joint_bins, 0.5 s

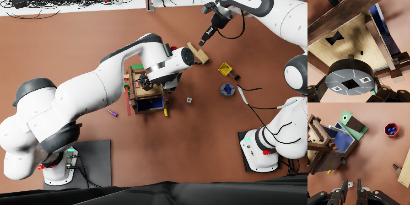R joints 63 9 -48 -115 40 107 -50, 478 -249 273, -27 47 -84, 67 -54 -51, 22. L joints -95 26 33 -95 11 100 51, 314 46 227, 21 46 -86, -90 44 1, 81. Camera -165 28 1171, 35 -1 -94, -6 -100 -1

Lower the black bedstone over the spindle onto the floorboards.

128 128 128 128 128 128 128 62 128 131 128 125 127 134 127 117
